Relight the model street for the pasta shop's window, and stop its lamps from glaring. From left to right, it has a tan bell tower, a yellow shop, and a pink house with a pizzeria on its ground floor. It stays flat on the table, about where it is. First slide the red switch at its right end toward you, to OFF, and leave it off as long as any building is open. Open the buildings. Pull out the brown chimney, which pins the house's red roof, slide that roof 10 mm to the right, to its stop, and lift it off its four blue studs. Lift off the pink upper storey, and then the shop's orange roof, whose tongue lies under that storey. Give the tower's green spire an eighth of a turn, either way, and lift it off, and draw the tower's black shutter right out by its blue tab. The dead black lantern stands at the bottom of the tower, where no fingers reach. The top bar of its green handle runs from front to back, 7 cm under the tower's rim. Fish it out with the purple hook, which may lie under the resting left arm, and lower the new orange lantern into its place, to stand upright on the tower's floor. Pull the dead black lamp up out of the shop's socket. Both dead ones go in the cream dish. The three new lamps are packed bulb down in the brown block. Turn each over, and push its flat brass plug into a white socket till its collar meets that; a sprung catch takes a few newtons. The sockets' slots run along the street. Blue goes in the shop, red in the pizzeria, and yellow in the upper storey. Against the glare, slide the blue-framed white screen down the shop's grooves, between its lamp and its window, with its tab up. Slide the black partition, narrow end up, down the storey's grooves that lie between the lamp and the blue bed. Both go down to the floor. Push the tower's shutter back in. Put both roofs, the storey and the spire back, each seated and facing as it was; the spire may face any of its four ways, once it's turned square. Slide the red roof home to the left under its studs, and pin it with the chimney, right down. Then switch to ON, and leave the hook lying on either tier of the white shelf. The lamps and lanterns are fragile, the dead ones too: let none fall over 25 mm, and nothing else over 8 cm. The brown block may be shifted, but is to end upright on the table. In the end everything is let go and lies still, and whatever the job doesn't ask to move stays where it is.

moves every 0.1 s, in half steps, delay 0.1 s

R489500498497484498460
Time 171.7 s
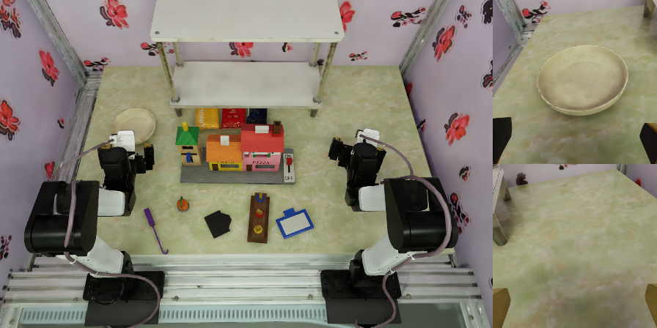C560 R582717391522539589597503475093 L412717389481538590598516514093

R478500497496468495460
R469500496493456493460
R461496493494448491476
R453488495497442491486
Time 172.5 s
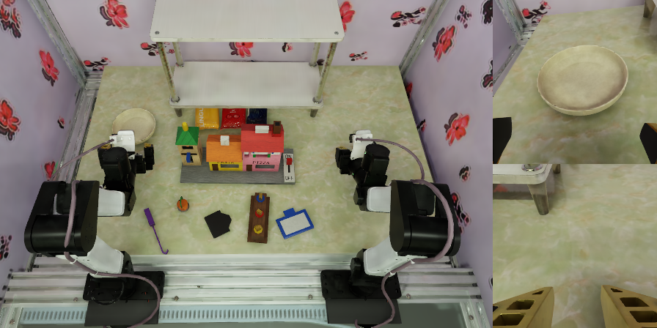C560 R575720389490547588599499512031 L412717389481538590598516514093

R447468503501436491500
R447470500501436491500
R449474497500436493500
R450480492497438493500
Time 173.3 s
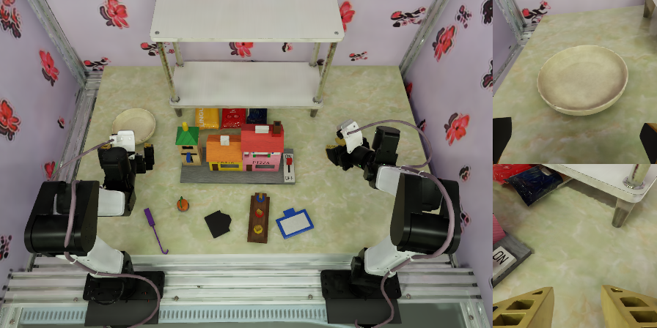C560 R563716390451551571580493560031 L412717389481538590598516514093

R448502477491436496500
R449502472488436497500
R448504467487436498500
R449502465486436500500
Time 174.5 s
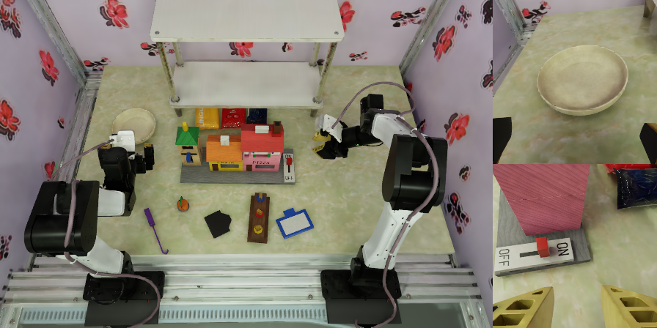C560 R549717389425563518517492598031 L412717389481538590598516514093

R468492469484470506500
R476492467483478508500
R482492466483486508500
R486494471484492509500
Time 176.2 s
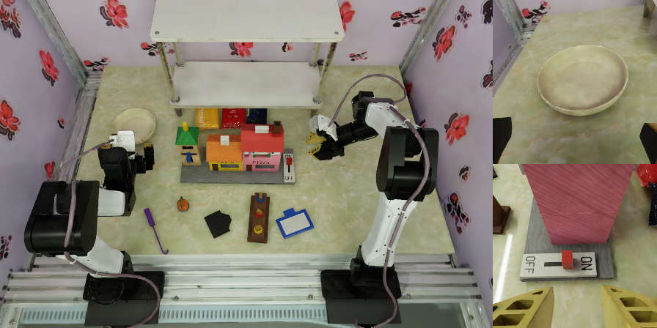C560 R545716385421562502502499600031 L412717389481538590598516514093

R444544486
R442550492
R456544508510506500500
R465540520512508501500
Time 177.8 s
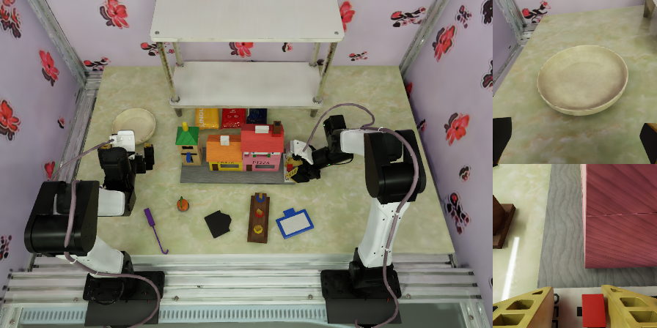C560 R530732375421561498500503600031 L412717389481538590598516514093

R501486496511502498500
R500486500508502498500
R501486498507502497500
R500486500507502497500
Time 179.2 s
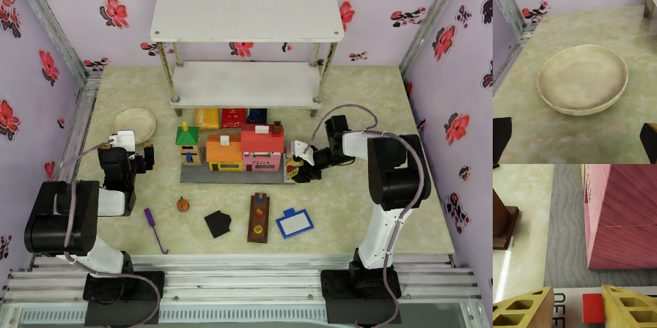C560 R531729374422562501502500600031 L412717389481538590598516514093

R552380499501498498521
R525358488501496496521
R499348477498492496512
R487350472493492493500
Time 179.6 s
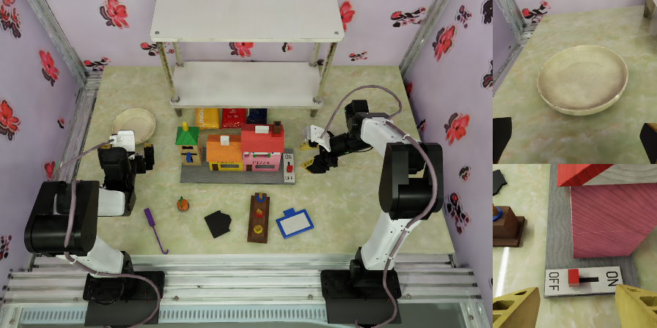C560 R539711377422563505504497600051 L412717389481538590598516514093

R484356470490494490500
R484362470488496489500
R473394489487498484500
R460428509486502478500
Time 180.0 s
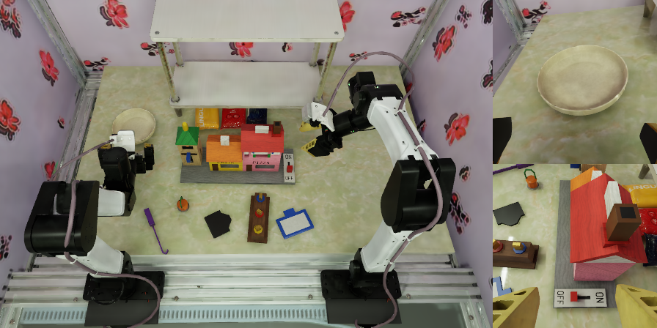C560 R535687376423564504500494600052 L412717389481538590598516514093

R452458525484502474500
R448504544480506472500
R452536559481510470500
R460552560484510470500
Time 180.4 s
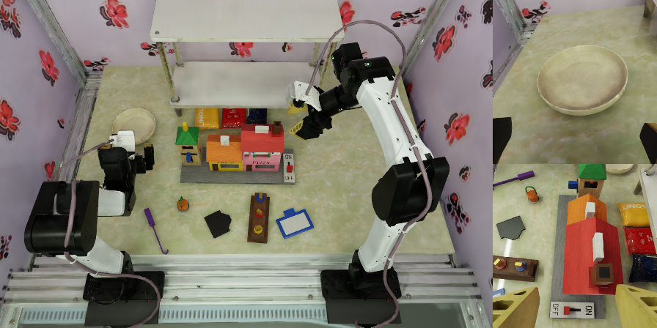C560 R525675379429570503497493600052 L412717389481538590598516514093

R473544550490510476500
R487548540494508481500
R496554531495508487500
R493558532497506491500
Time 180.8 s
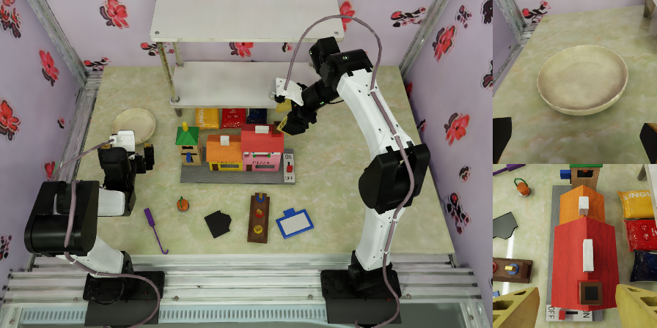C560 R520679383435576501499498600052 L412717389481538590598516514093

R493558529497504491500
R491556530500502493500
R493550532
R494554530
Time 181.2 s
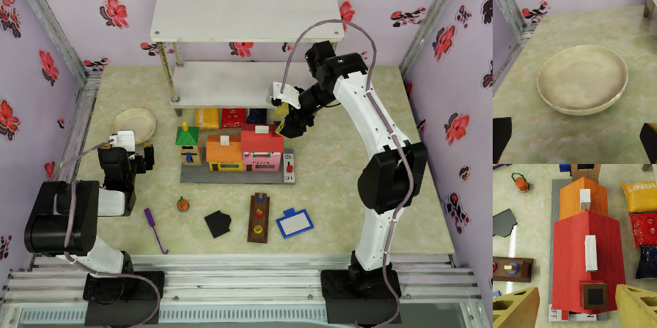C560 R519683383437578500501500600052 L412717389481538590598516514093

R494550530
R494546530
R494544527
R496540527
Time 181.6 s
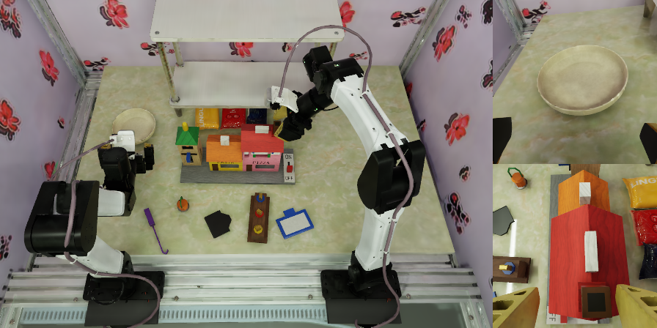C560 R519687384437578500501501600052 L412717389481538590598516514093

R498534525
R496524527
R498522525
R499522523
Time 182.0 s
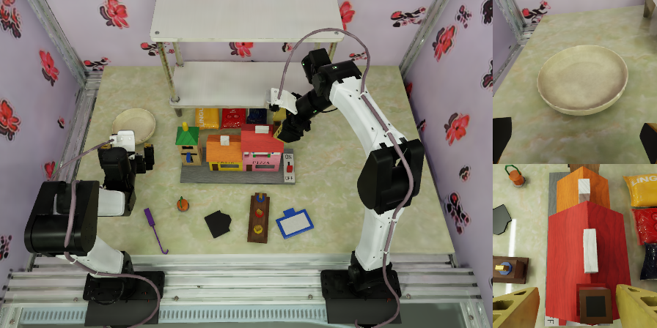C560 R519689384438578500501501600052 L412717389481538590598516514093

R498522521
R499520516
R498512511
R498500506
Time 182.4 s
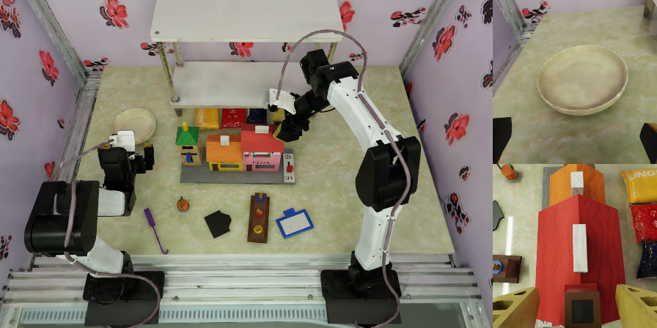C560 R519692386439579501501500600052 L412717389481538590598516514093

R499494502
R499494502
R499494502
R499494502
R499494502
R500496500
hold
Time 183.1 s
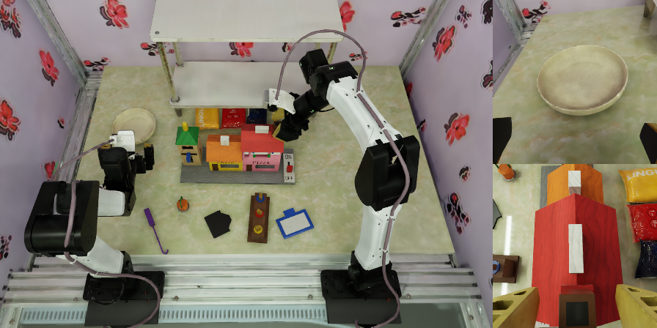C560 R518692387439579501501500600052 L412717389481538590598516514093

hold
hold
R500498500499500502460
R499498497499500502460
R500498500499500502467
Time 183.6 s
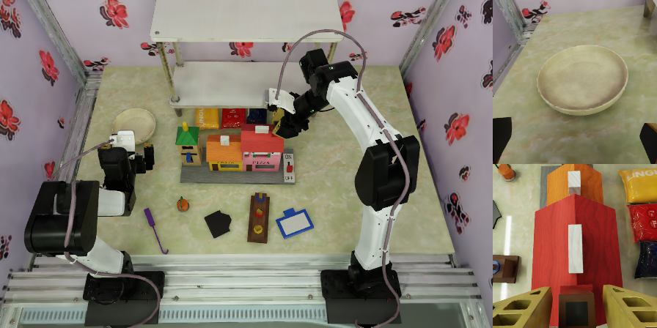C560 R518692387439579501501499600027 L412717389481538590598516514093

R501500498499500502482
R498498499500500500482
R501500498500500500482
R501498498
R501500498
R499500497
R501500498
R499476497
R501450496
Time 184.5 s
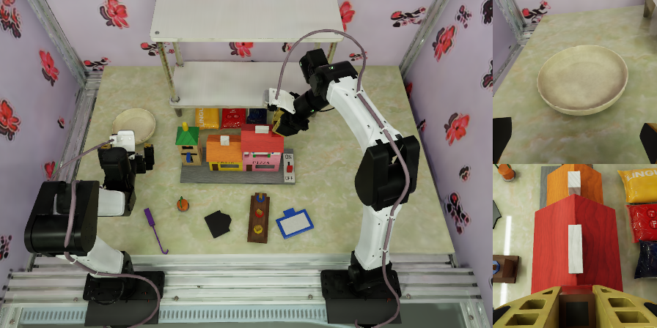C560 R518691387439579501501499600019 L412717389481538590598516514093

R508424496500502500490
R517416490499504502490
R543436479502508504490
R566462463504512505490
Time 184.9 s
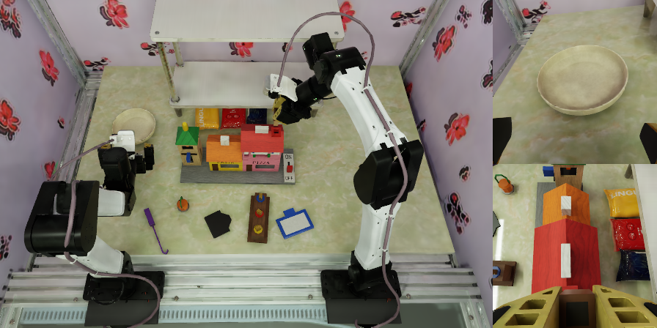C560 R518679389437578507502493600019 L412717389481538590598516514093

R582472457505514506490
R576482477512512508490
R557500505516506508490
R543528522513502506490
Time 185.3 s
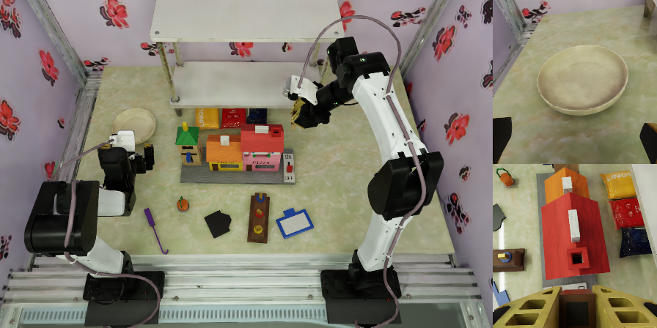C560 R530678385438578511511495599019 L412717389481538590598516514093

R534552535507500504490
R528558544505500503490
R524568550
R526584551499498502490
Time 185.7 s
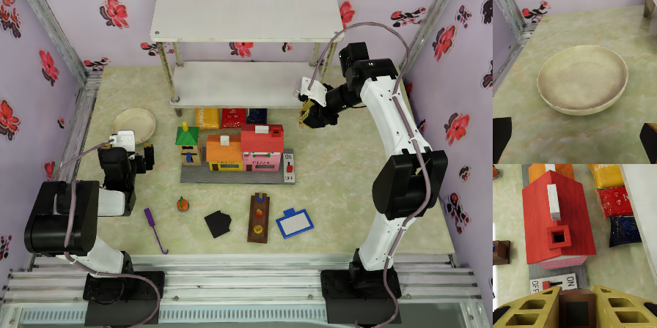C560 R536682389438577515514493599019 L412717389481538590598516514093

R528586551497500501490
R527582550497500501490
R528580548498500499490
R528580548498500499490
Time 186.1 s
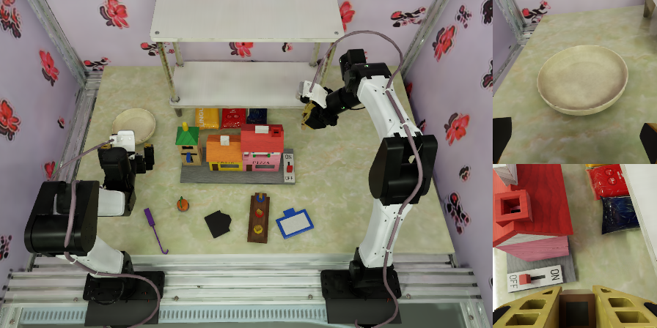C560 R540697397439578513517497599019 L412717389481538590598516514093

R531576550499500497490
R532572553501500498490
R532566553504500498490
R528560548504500498490
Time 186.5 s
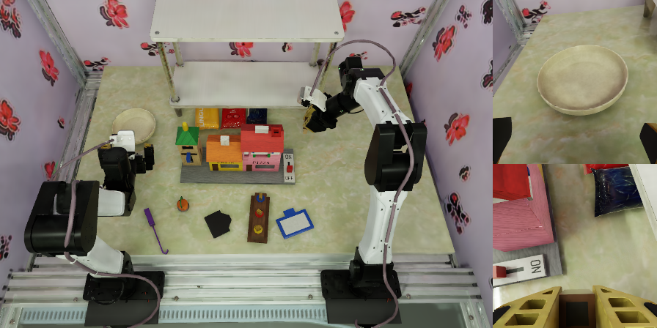C560 R544710404439579510518502598019 L412717389481538590598516514093

R521540533
R516538523507498497490
R513534516507498497490
R514540512
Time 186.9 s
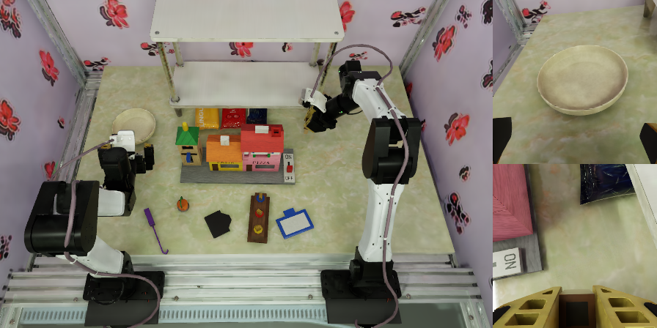C560 R545716409439579511519501598019 L412717389481538590598516514093

R514546507
R514550500
R515548496
R514546493
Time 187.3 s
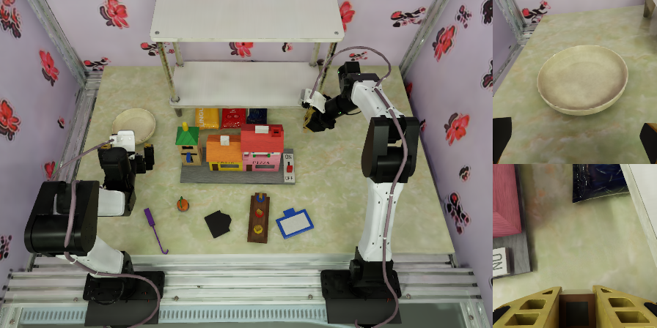C560 R545719411439578513519499598019 L412717389481538590598516514093

R514544493
R513544495
R512544493
R513538492
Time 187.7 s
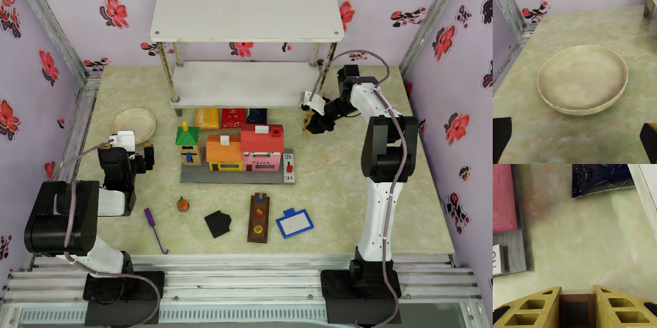C560 R545722411439578513519499598019 L412717389481538590598516514093

R513534492
R513528492
R513528492
R514528490
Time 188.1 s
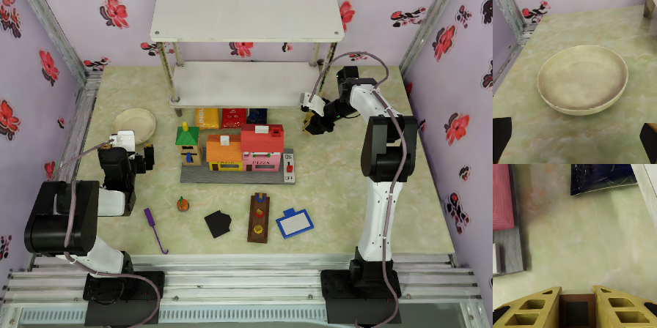C560 R545723411439578513519498598019 L412717389481538590598516514093

R514528490
R511524491
R507516493
R502506497
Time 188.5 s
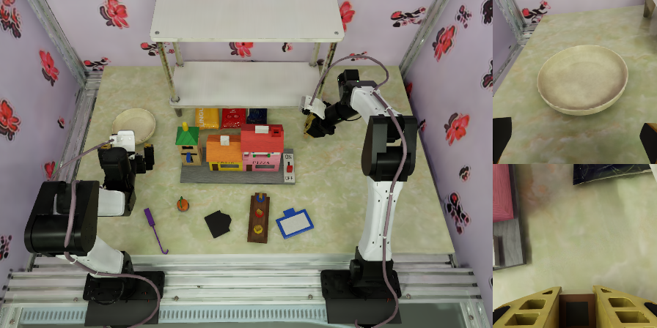C560 R547726410440579511519500598019 L412717389481538590598516514093

hold
hold
R500498500500500500534
R500500500500500500534
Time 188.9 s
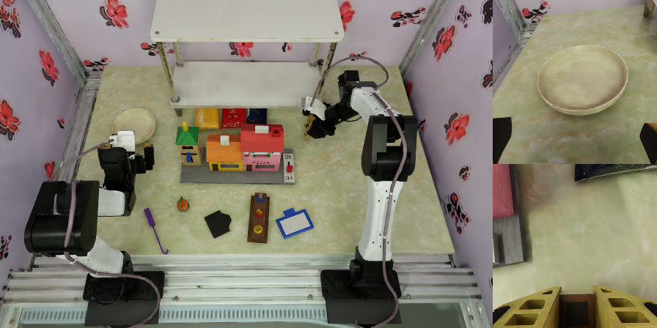C560 R547726410440579511518500598022 L412717389481538590598516514093

R500498500500500500526
hold
hold
hold
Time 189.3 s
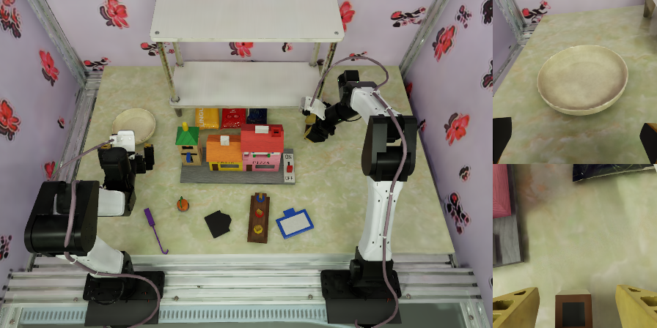C560 R547726410440579512518499598052 L412717389481538590598516514093

R513474495
R527450492
R537418484
R540386481
R509356465509496501491
R478336444515492503491
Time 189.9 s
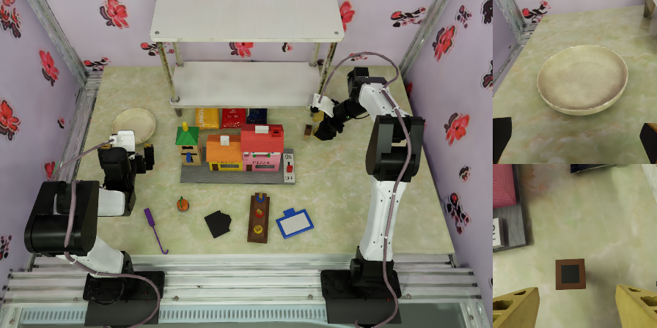C560 R553722409441580511519501598050 L412717389481538590598516514093

R469358450515492503494
R460362441515494503500
R451374433511494505500
R434376423508492503500
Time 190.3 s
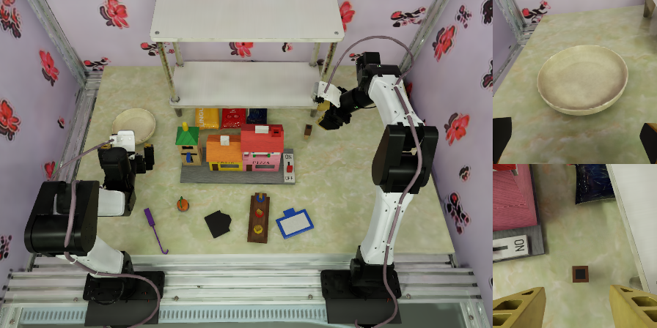C560 R552704406441579518518491598043 L412717389481538590598516514093

R420366422511492502500
R410388429507494500500
R411414439502496497500
R418438449499498494500
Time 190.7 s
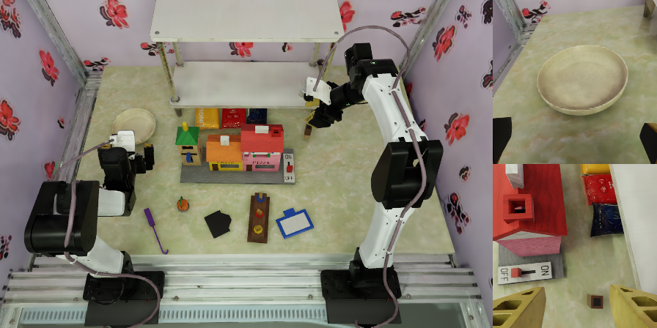C560 R539688396439578518510485598043 L412717389481538590598516514093

R420454460496498492500
R418456468498500492500
R414458473501500491500
R413478475497500491500
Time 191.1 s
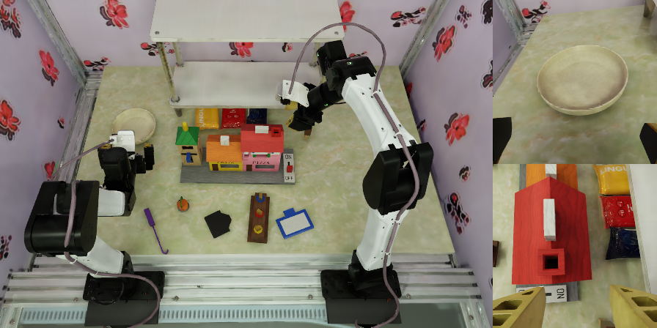C560 R525685391442580513503486599043 L412717389481538590598516514093

R423494479493500488500
R434504487491502489500
R460504492490506490500
R477510494490508490500
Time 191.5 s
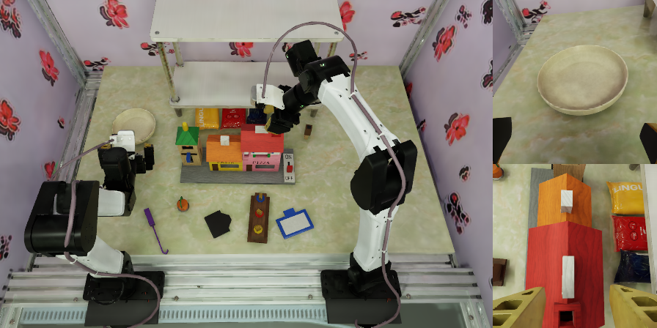C560 R512686388445583509498488599043 L412717389481538590598516514093

R489514495490508490500
R491518496490506490500
R487512494490504493500
R490506493492504494500
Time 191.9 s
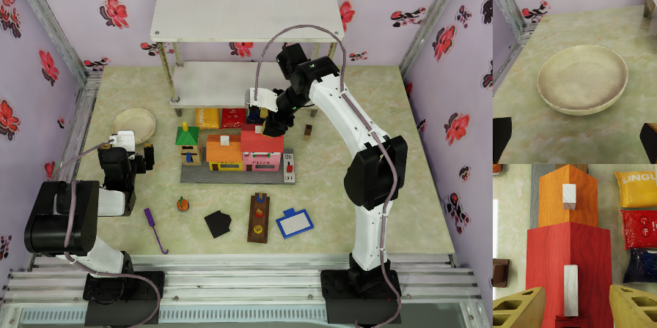C560 R511690388450586506499493600043 L412717389481538590598516514093

R490500493493504496500
R492500494493504496500
R490504493493502496500
R490506493493502496500
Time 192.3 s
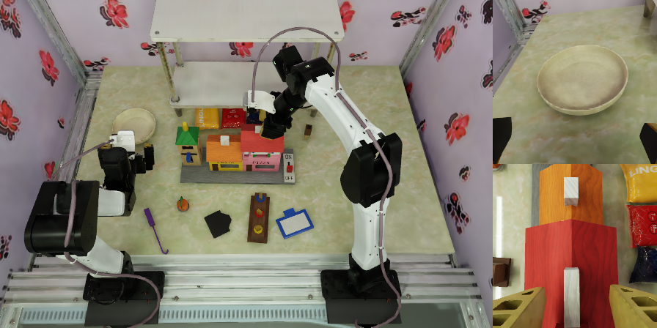C560 R510693388452587503500496600043 L412717389481538590598516514093

R490504493493502496500
R490498493495504497500
R492492494
R493488493
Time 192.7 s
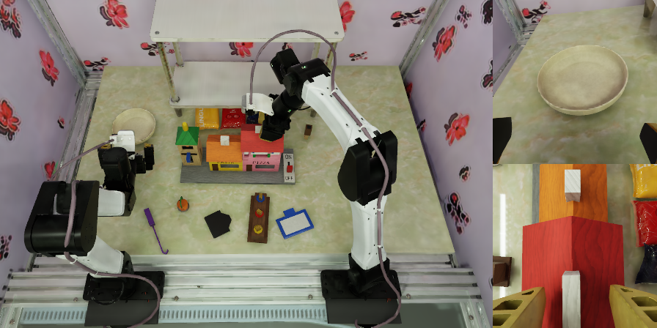C560 R510696388453588501499499600043 L412717389481538590598516514093

R493486493
R493486493
R493486493
R493488496
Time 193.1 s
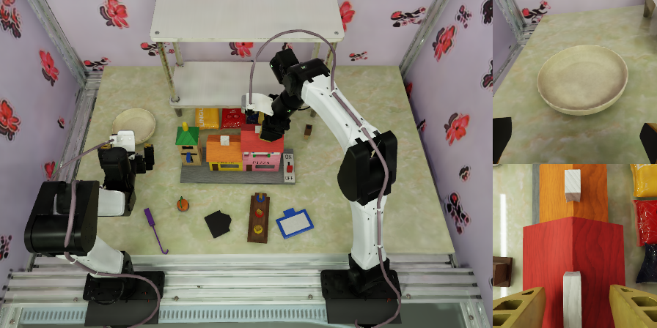C560 R509695388453588501500499600043 L412717389481538590598516514093

R495492497
R499496497
hold
hold
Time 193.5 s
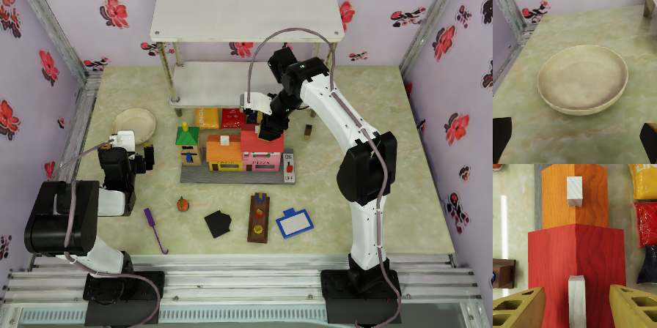C560 R509694387454589501501499600043 L412717389481538590598516514093

hold
hold
R499500502502498501460
R499500502502498501460
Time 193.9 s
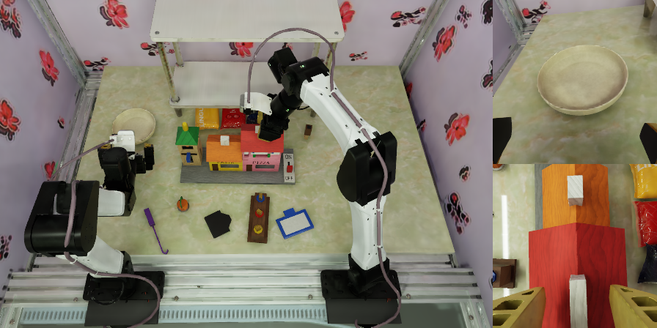C560 R509694387454589501501500600032 L412717389481538590598516514093

R499500502502498501479
R500500500500498500492
R500500500500498500492
R500500500500498500492
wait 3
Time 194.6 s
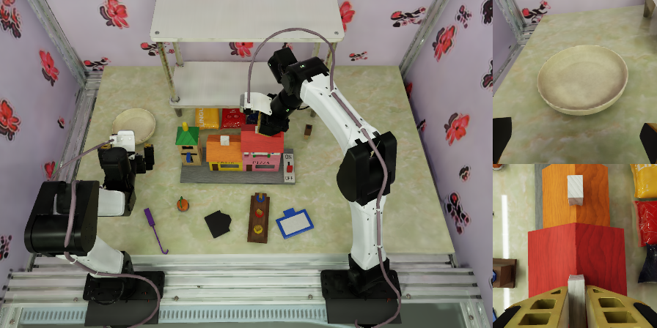C560 R509694387454589501501500600010 L412717389481538590598516514093

hold
R506498502
R513498502500500500492
R518498502
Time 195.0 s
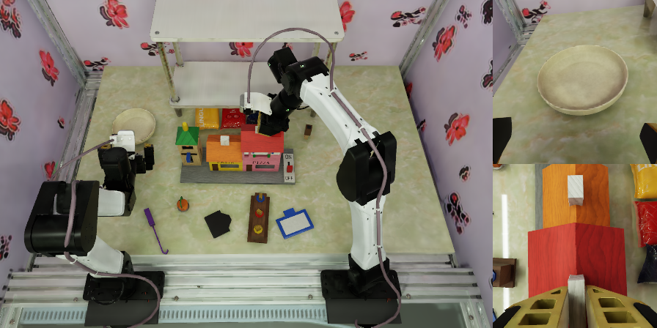C560 R509694387454589501501500600010 L412717389481538590598516514093

R513498499
R519498501499502502492
R524498500
R527498499
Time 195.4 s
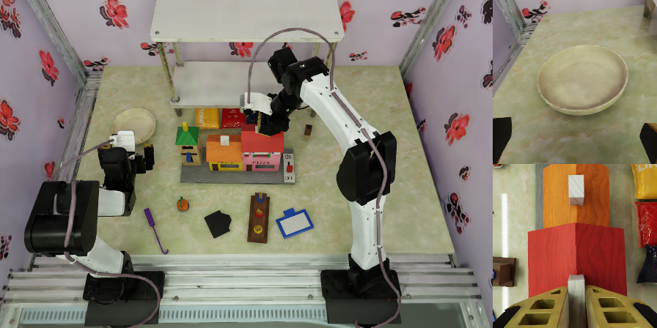C560 R509694387454589501500499600010 L412717389481538590598516514093

R523498499
R517498497
R514498497
R514498497
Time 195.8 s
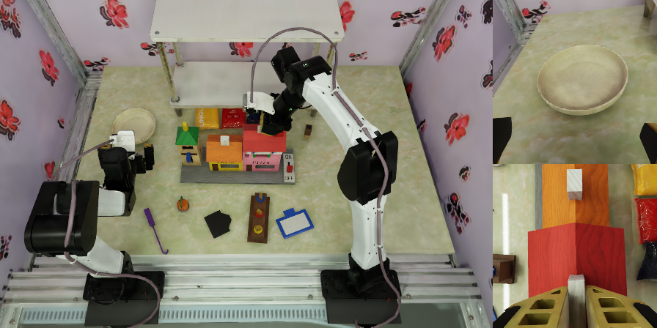C560 R511694387454589500500500600010 L412717389481538590598516514093

R514498497
R514498497
R514498497
R511500498
R508500498
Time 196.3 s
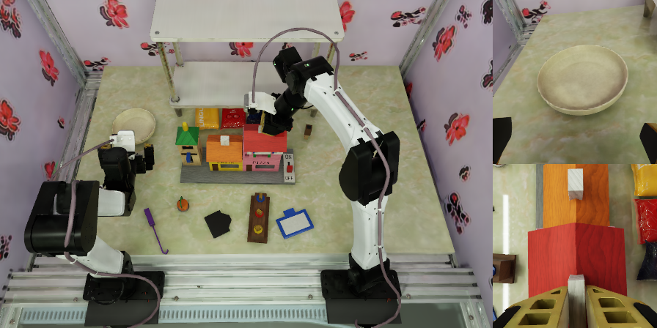C560 R511694387453588500500500600010 L412717389481538590598516514093

R506500499
R504500498
hold
hold
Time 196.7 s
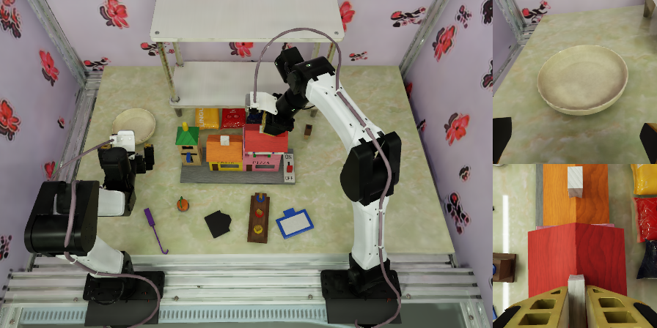C560 R512694387452588500500500600010 L412717389481538590598516514093

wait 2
R498484499
R495466497
R501438498513502506492
R506414502524502514492
